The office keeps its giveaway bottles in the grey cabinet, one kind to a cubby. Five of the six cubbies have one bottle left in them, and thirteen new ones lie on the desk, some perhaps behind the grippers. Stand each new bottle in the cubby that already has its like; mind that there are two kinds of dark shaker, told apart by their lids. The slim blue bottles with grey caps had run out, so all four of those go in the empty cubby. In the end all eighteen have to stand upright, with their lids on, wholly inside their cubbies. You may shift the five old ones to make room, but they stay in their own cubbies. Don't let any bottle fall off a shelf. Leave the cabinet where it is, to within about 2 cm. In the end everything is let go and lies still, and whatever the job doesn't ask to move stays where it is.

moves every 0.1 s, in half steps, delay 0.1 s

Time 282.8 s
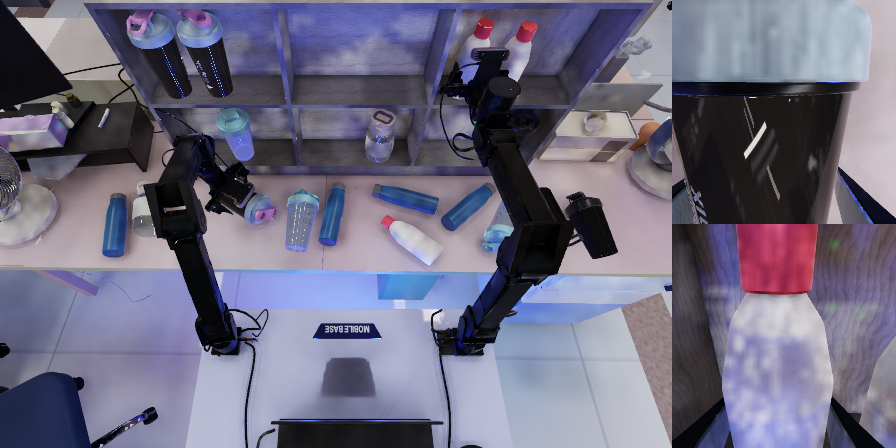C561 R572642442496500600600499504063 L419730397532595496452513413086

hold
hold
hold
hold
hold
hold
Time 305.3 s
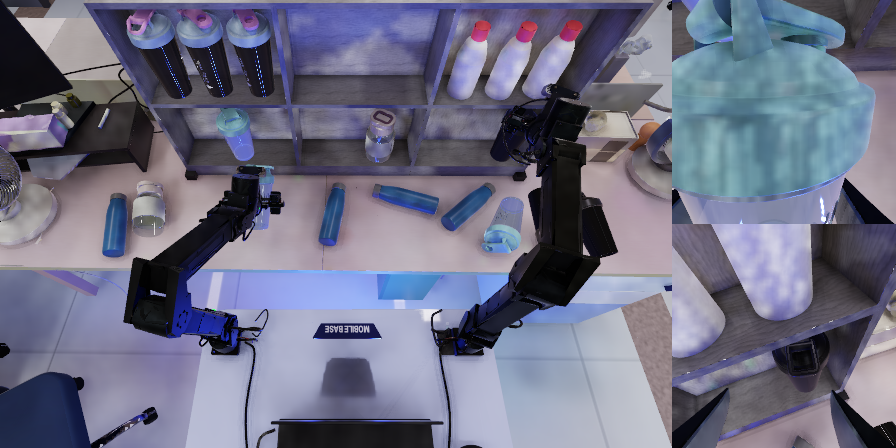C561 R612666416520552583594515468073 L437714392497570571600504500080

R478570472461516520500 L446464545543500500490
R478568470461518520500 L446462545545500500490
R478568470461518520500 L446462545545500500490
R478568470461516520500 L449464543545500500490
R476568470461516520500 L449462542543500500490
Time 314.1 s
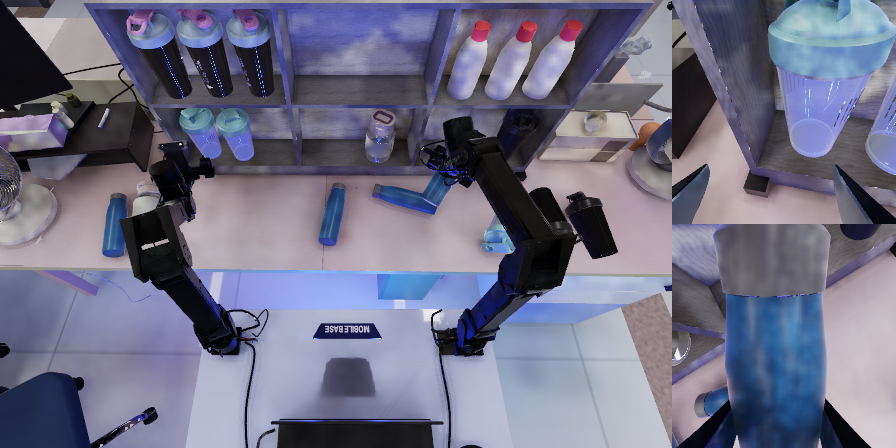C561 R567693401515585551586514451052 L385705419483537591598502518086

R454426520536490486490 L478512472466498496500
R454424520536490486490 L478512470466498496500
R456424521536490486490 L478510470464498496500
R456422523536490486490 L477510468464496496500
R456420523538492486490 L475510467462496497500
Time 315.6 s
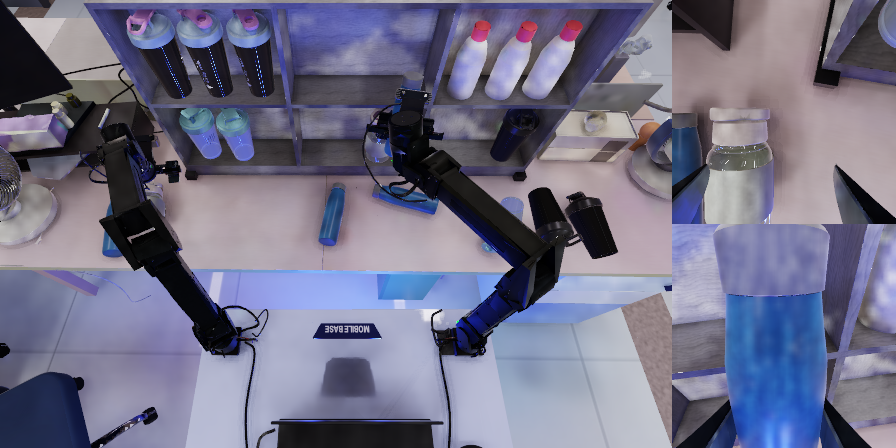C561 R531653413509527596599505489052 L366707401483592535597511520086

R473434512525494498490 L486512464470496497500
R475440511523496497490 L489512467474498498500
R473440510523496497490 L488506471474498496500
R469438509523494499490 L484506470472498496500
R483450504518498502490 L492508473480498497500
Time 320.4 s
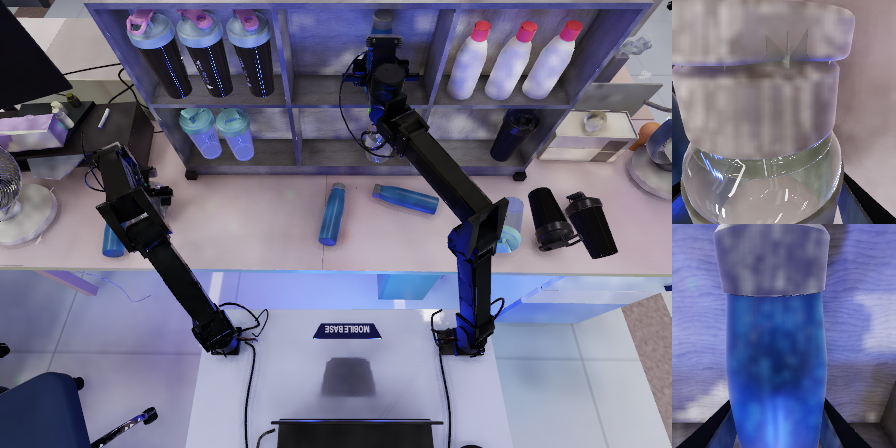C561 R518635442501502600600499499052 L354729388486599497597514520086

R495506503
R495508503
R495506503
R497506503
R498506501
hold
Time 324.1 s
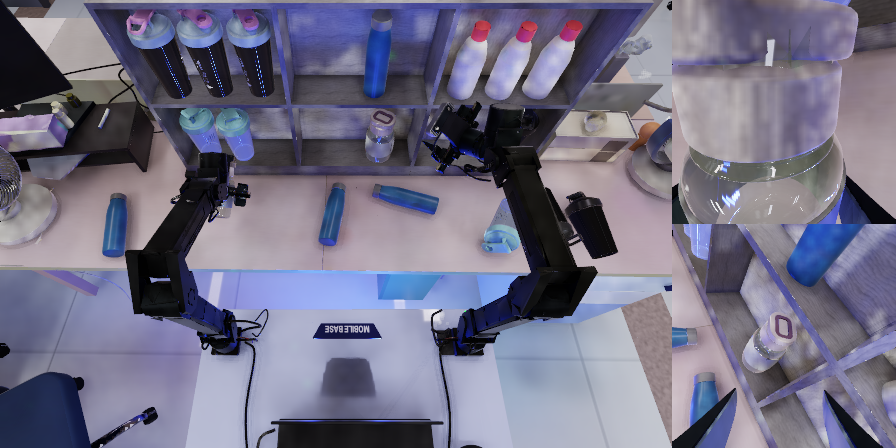C561 R551663407444546569546449572062 L412710393473580554595531502085

R543552473488464471500 L562462533541506501490
R542552471488462471500 L564460533541504499490
R542552469488462471500 L566460534541504499490
R543552467488462473500 L566458534542504497490
R543552467488462473500 L566458534542504495490
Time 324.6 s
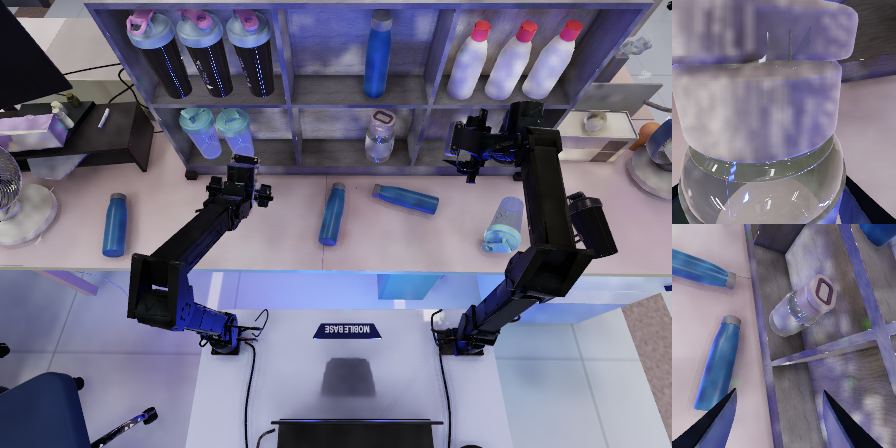C561 R562673401442565550513447584062 L428708397478567571595531501085

R543552467487464474500 L566458534541504491490
R545550467486464472500 L566456534542504489490
R549552468486464470500 L568460534542504489490
R549552466486464470500 L568460532540504489490
R549550466486464472500 L568460532541506485490
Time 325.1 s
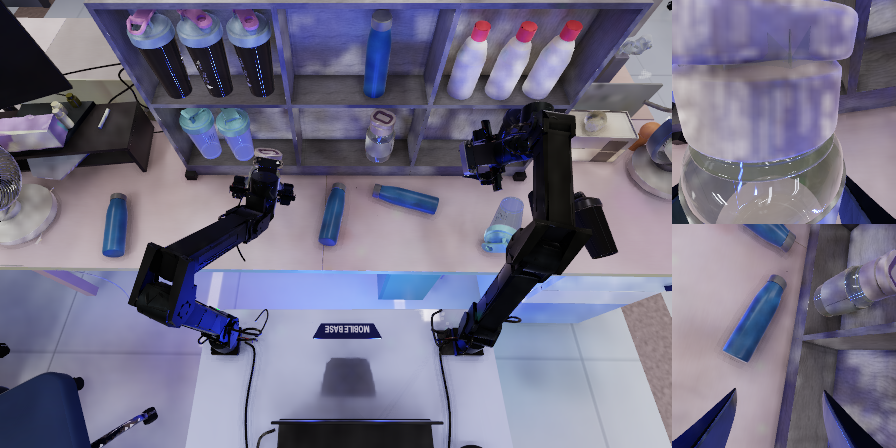C561 R574683396448580530479454586062 L444706401486551585596527499085

R551548467486466472500 L569458530541506483490
R551548467484466472500 L571458531539504482490
R551548467484466472500 L571456531539504482490
R551548467484466472500 L571456529538506480490
R553546467484466472500 L571452529538506478490
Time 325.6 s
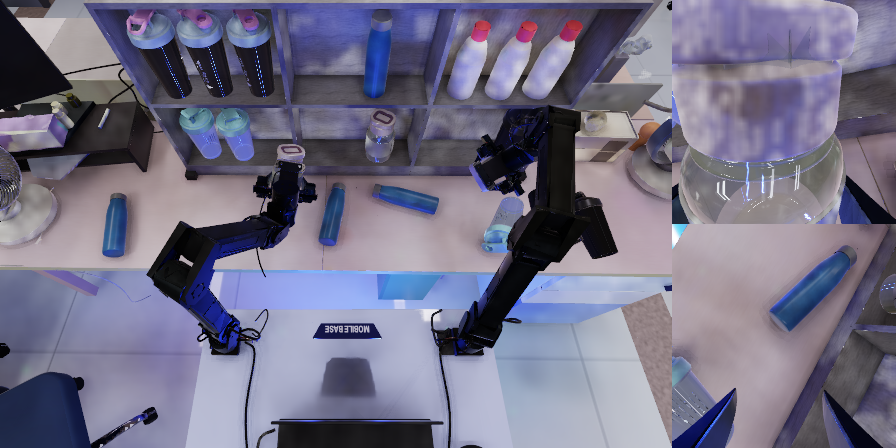C561 R586693391463592512448469580062 L461706405496535593598521497085

R555544468484466472500 L571452529536506476490
R555544468484466472500 L573452529536506476490
R557542468482466473500 L574454527536506476490
R556542470479466475500 L572456525535506475490
R556540472477468476500 L567458522533506475490
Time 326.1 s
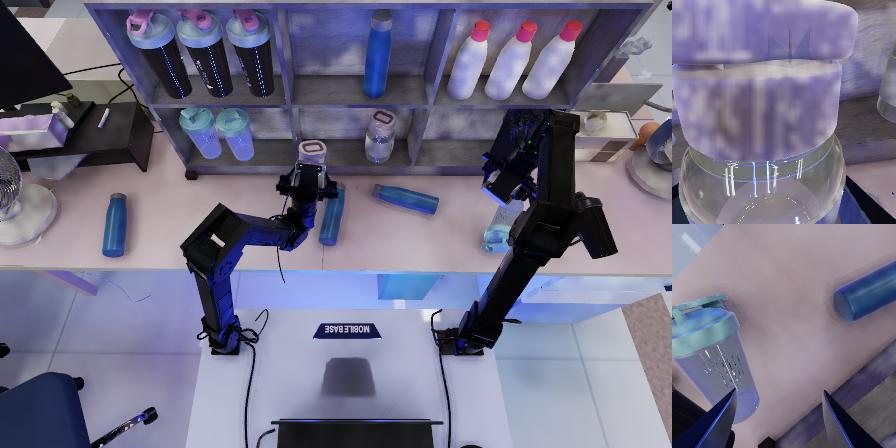C561 R599702386484599497425490565062 L477706410505519598599511493085

R550532473478472480500 L557460519528504478490
R541526475481476485500 L547462517525504481490
R532518477482482490500 L538464513523502483490
R525516481485486492500 L531466509520502484490
R521514482485490494500 L525466506518502486490
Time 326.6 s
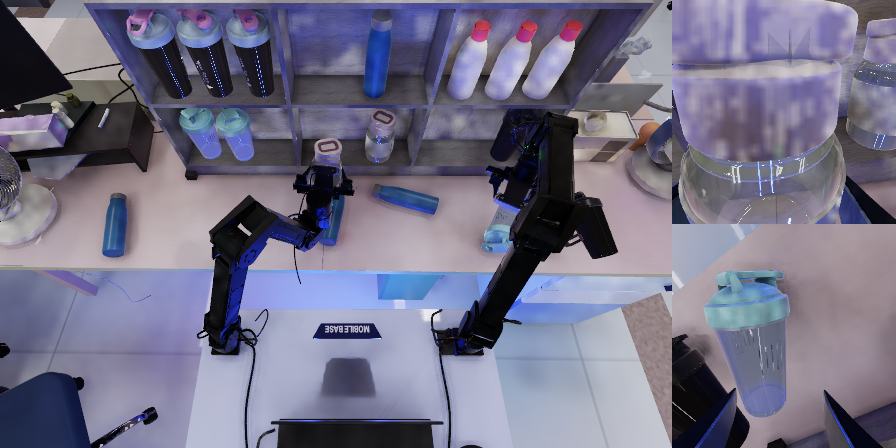C561 R609707383499599485414506551062 L488707414509509599599505490085

R518512484486492497500 L521464505515502487490
R516512483486494497500 L519462505515502487490
R514510483488494497500 L521464505515502487490
R514510483488494497500 L521466505515502489490
R514510483488494499500 L519466505515502489490
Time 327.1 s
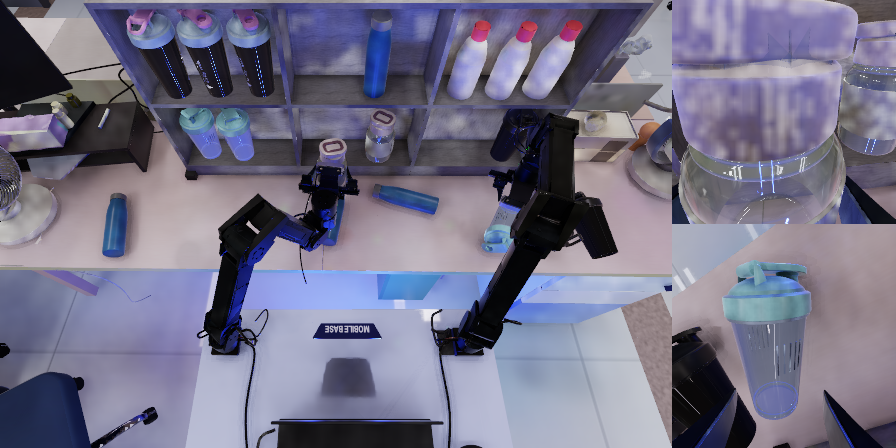C561 R613709382503598481412511546062 L491708415510506599599503490085

R509508486488496499500 L514466501515502489490
R503504486490498500500 L510466500513502489490
R499504485492498500500 L508466500512502491490
R497504485492498500500 L508466500511502490490
R499504485492498500500 L508468500511502490490
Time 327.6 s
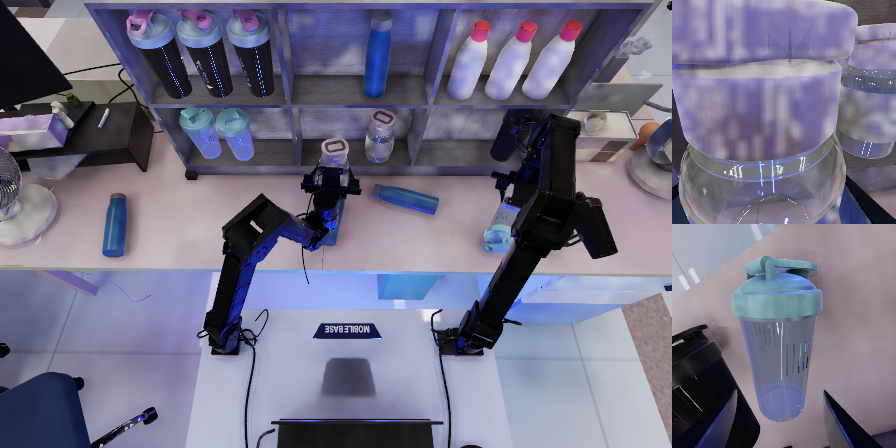C561 R615710381504598480412513545062 L492708415510505599599503490085

R499502487494498501500 L508468500511502490490
R498502489494500501500 L506470499510500492490
R498502491 L504480501507500496490
R499500496 L502490500
L500496500
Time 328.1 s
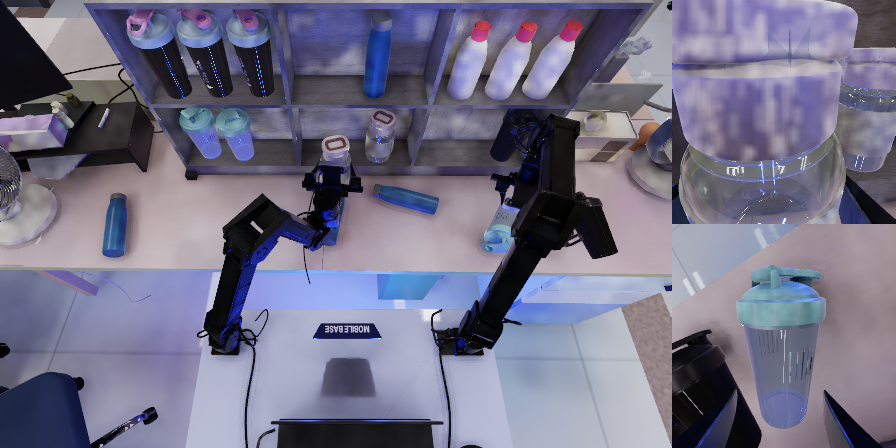C561 R615710380504597477411514544062 L494704415511500599599500489085

hold
hold
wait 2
R502518499500498500526 L500500527
R505534497500496500526 L500502551
R507544496502496500516 L499506566
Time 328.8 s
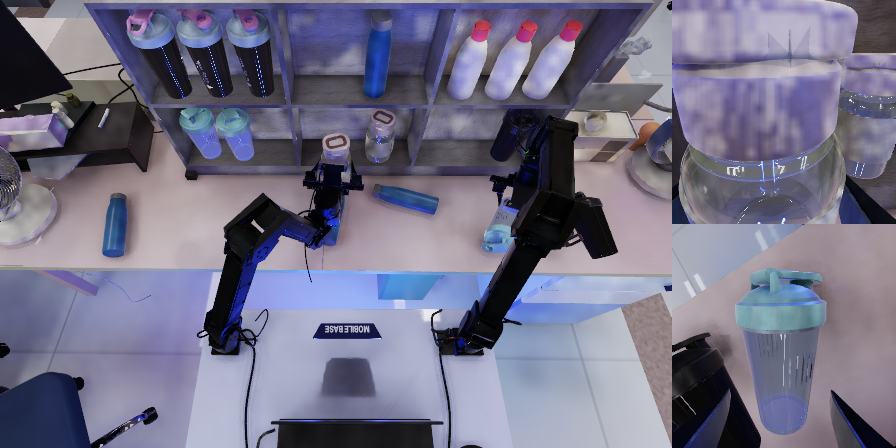C561 R615712379504597475411515544078 L494703418511498599599499489085

R507540497 L499510567
R507538497 L505510567
R505536497 L506508561
R504522499 L505508540
R504518499 L503508531
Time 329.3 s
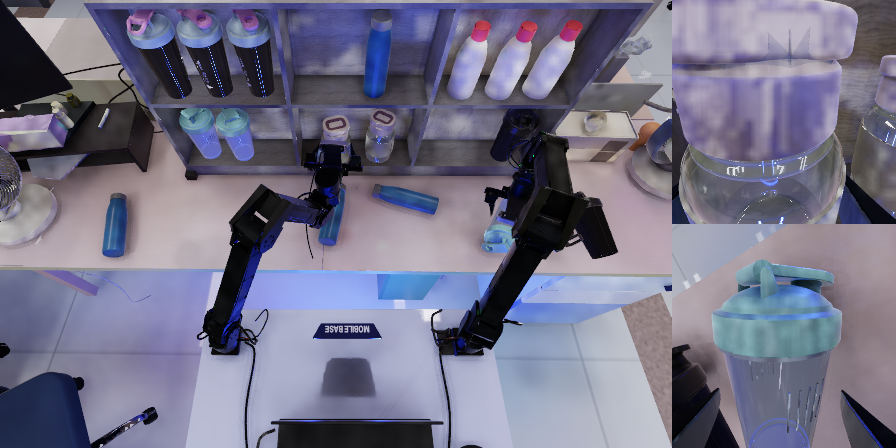C561 R615723377504597475411514542087 L494703433510498600600500490085

R504520499 L503506531
R505522497 L505506532
R504514499 L501506523
R502512499 L500510518
R502512500 L503512515
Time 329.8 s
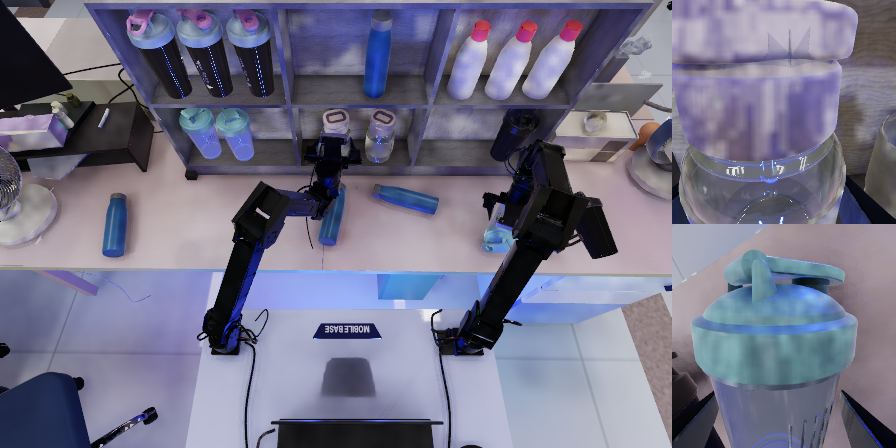C561 R616728376504597475411514542087 L494704440510499600600500490085

R502512499 L505512515
R504510499 L503512515
R502510499 L501510515
R502510500 L501508515
R502506500 L502506511
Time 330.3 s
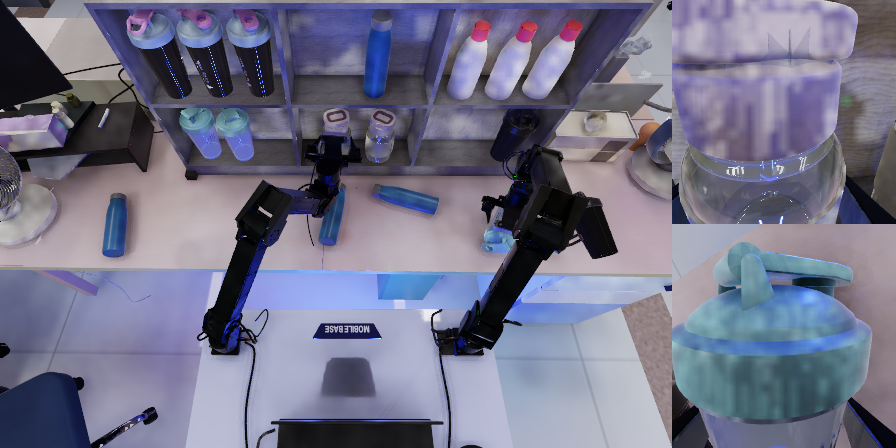C561 R616731375504597475411514542087 L494707443510499599599500490085

L501504506
hold
hold
hold
hold
hold
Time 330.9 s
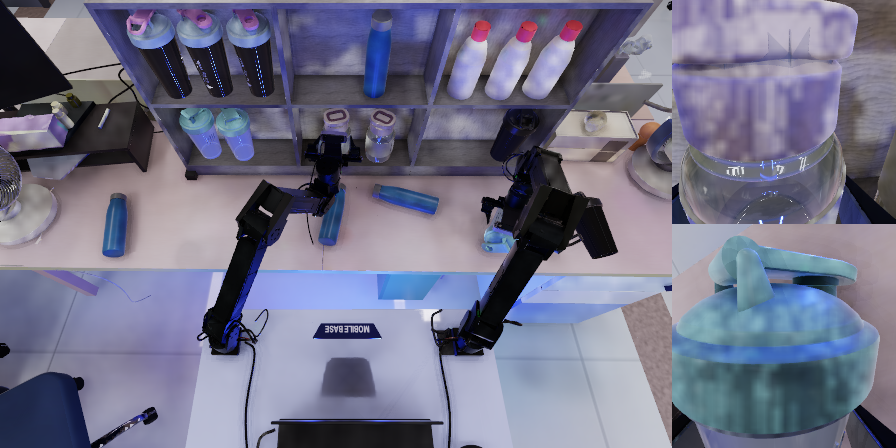C561 R616731375504597476411514542087 L494707444511500599599500489085

hold
hold
hold
R500500500500500500460 L500500500502500499514
R500500500500500500460
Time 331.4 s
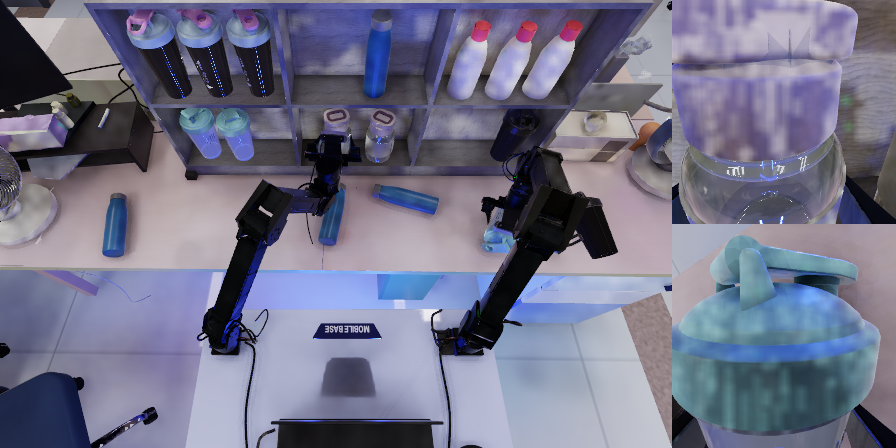C561 R616731375505597476410514542084 L494707444511500599599500489085

R498500500500500500460
R498500501500500500460 L500516498495502503500
R498500500500500500460 L501524496490500506500
L501522496493500504500
R500480502 L497516487495500503500
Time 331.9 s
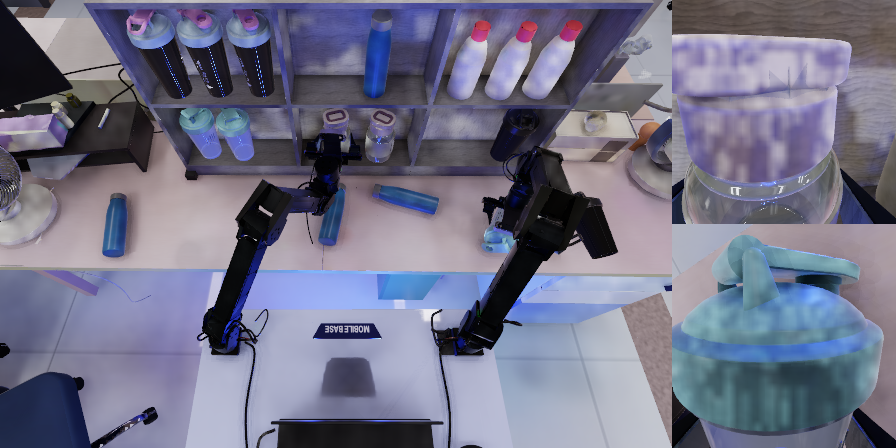C561 R616731375505597476411515542081 L494706444511497599599499489086

R500460502 L495508476
R487442501501504506490 L497502470
R473436500499510512490 L497496470
R454440495500518518490 L495496470
R440446494501524523490 L495498470500498500500
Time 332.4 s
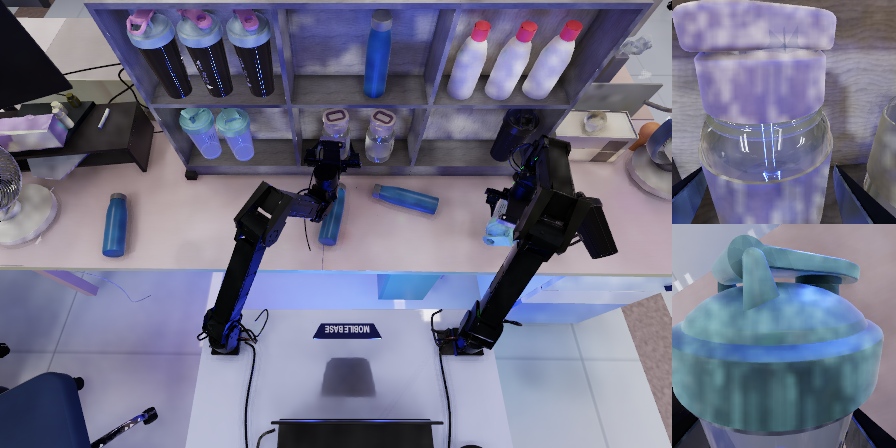C561 R613722376499597478412510546081 L493708438512500599599500488086

R430454492500526527490 L495496470
R427458495501528529490 L495496470
R425460495499526529490 L494492466502502500500
R423462496502526527490 L492490463502508500500
R421464496500526527490 L494484464502514499500
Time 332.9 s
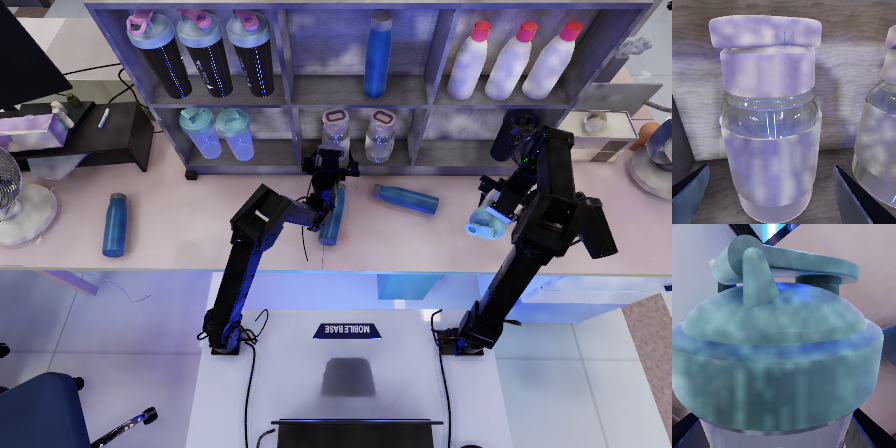C561 R598712375476595481422492562081 L492708431513501599599500487086

R421464496499528529490 L498482465502520499500
R421466496497528530490 L498480465502524500500
R421466496497526530490 L496480466502524500500
R419466495497524530490 L497478469502524500500
R418464497495524532490 L497480469500524500500
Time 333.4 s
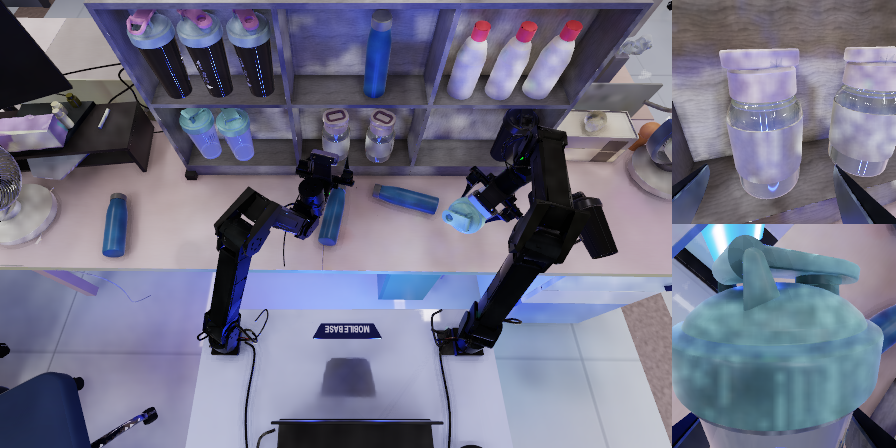C561 R581705375455588488438479576081 L491704422529500596596500471086

R420462500492524533490 L497480469500524500500
R420460500490524533490 L498484467500524500500
R420458500490522535490 L499486467500526500500
R420458500488520534490 L499486467500526500500
R422458500487518536490 L497484469500524502500
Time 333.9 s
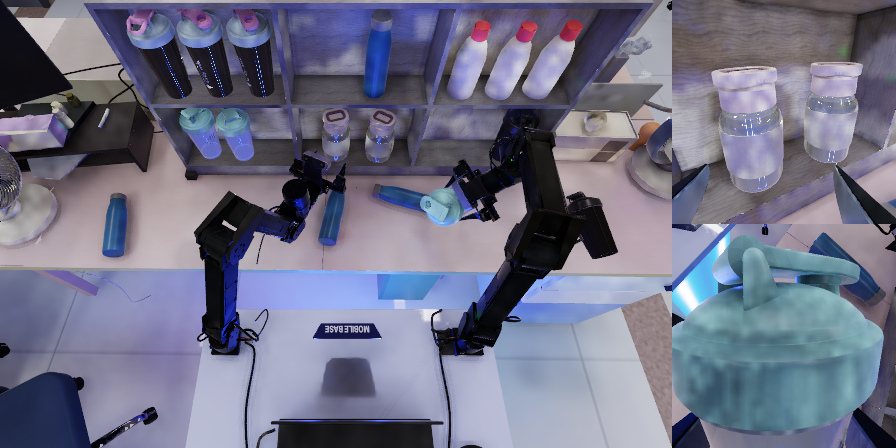C561 R564697374435576492457472586081 L490699415547499588588500453086

R422456500486518536490 L498486467498524501500
R421454502487518538490 L498488467498524501500
R421452504487518538490 L498488467498526501500
R421452506487518538490 L497488469498526501500
R421452506485516538490 L498488467500524502500
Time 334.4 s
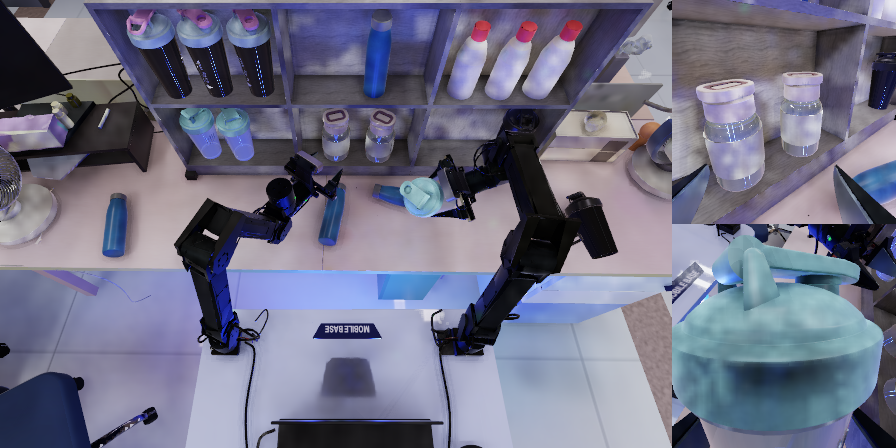C561 R547689373419558494474473593081 L489694407563499578578500437086

R422452507485516538490 L498490467498524501500
R422452507485516540490 L498490467498524501500
R431452506487514538490 L498488467498524501500
R437454508490510535490 L498488467498526501500
R449458509491508531490 L498490467498526501500
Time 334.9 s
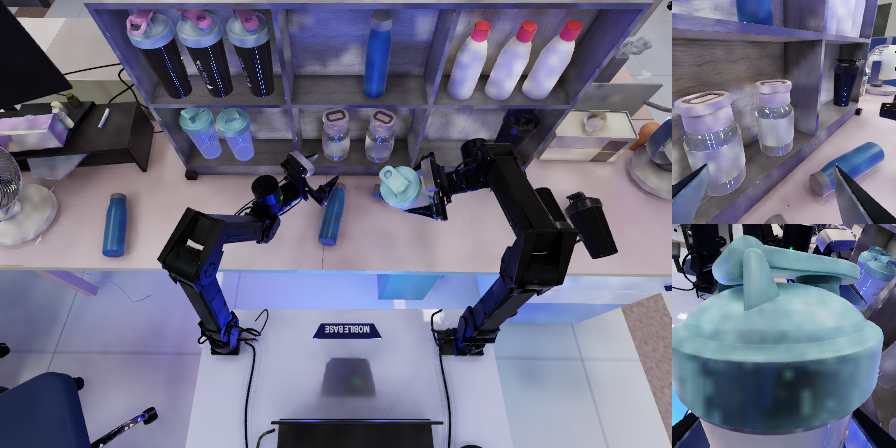C561 R531682373408539499490480597081 L488689400576499565565500424086

R454462506492506527490 L496490466498524501500
R460464505494504525490 L496490464498524501500
R462464503495502523490 L496488464498524501500
R467464502496500524490 L496490466497524503500
R467466501497500522490 L498490467497526503500
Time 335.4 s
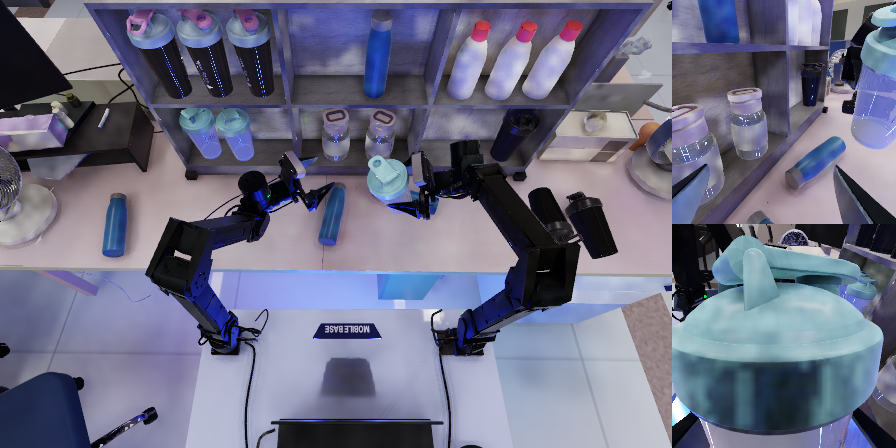C561 R522678374403525504500486599081 L487684392587499549549501413086

R467466501497500520490 L496490466498526501500
R467466499498500518490 L496486466498524501500
R467466499500500518490 L496484466498524501500
R467468501500500518490 L496482466498524501500
R464468504500502518490 L496484466500524502500
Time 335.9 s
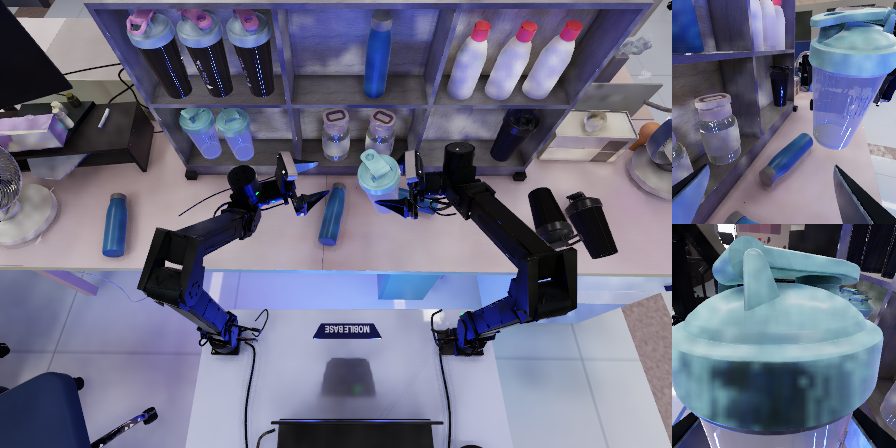C561 R515674374401513505504491600081 L485680384595500532532500405086

R464466504500504518490 L496484466500526502500
R458468505498506518490 L496484466500524502500
R457466506498506518490 L495486468498520500500
R466472506500504516490 L495490476498514500500
R472474506501504513490 L495494485498510501500
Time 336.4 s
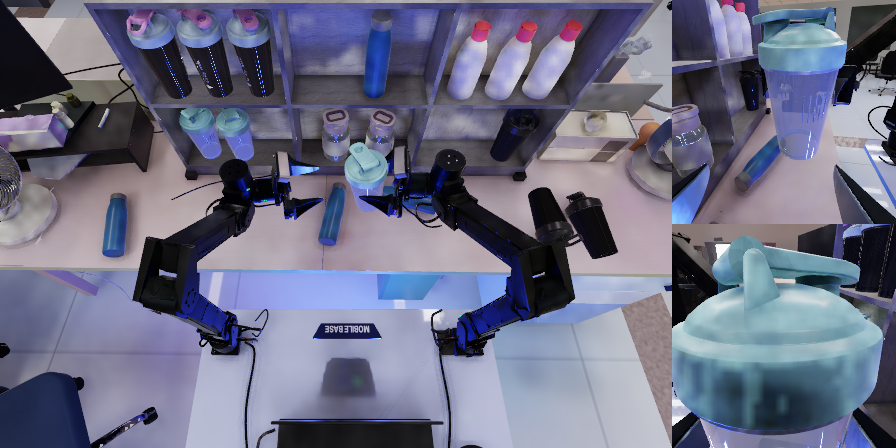C561 R506669374400502507507497600081 L484675376599500515515500401086

R476478505502504511490 L496496489498508501500
R476478505502504509490 L498496491
R480478506504504509490 L499498494500504500500
R483478504504504509490 L499498496
R485476505506504508490 L497498495500504500500
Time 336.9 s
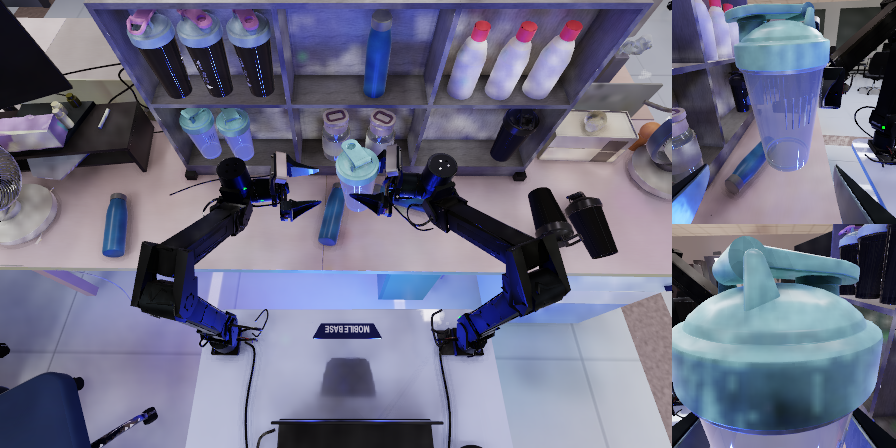C561 R500667374400497508508501600081 L483674374600500510510499400087

R484478507506504508490 L497496493
R484478507506504508490 L497498493
R490480506506504508490
R495480505507502506490
R499482506507502506490 L500506502
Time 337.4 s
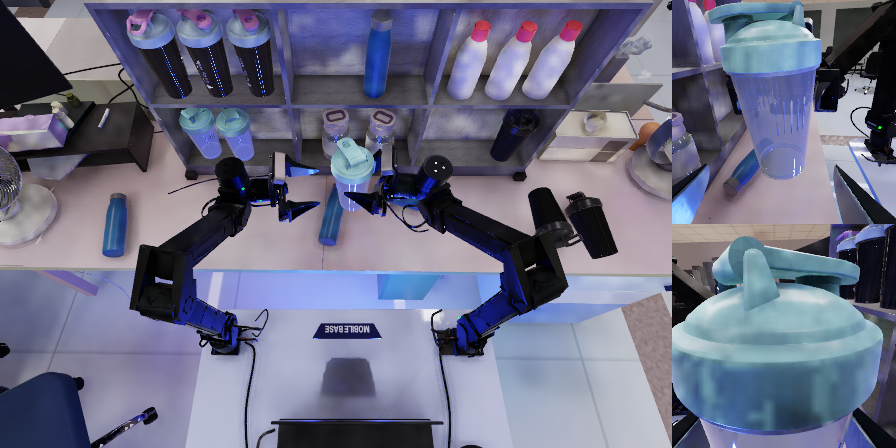C561 R498666374401495509509502600081 L483672372600499508508501400087

R499484506507502504490 L500506502
R499484504507502504490 L500504500
R499486504507502504490
R499488504507502504490
R500492502
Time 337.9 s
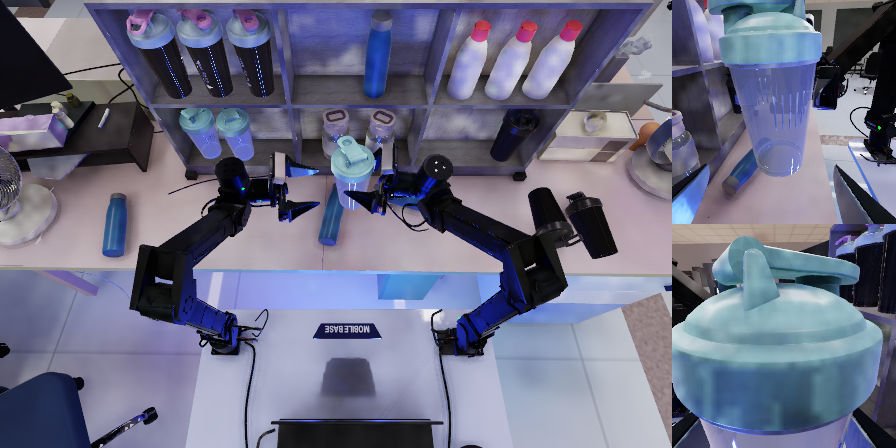C561 R498665374401493510510500600081 L483673372600500508508500400087

R500496502
hold
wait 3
L521500505498502500500
L543498508
L557492509
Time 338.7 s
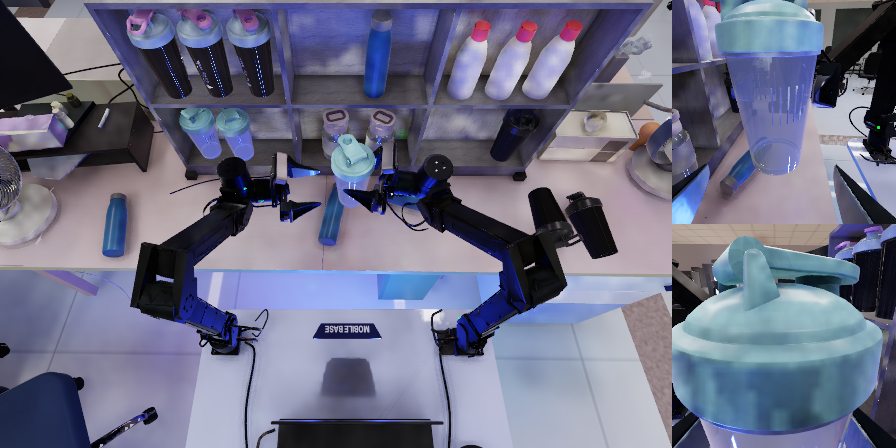C561 R498664375401492510510498599081 L485674372600500507507499400087

L557490511
L535492510
L529494509499496498500
L533492508
L537490507
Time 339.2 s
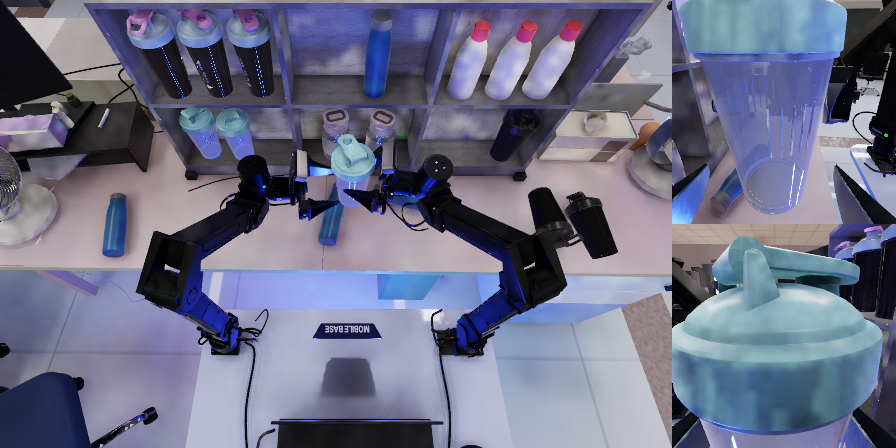C561 R498664375401492510510498599081 L495674373600500507507497400087

L521490507
L517490506
L517490506
L519490505
L517492506
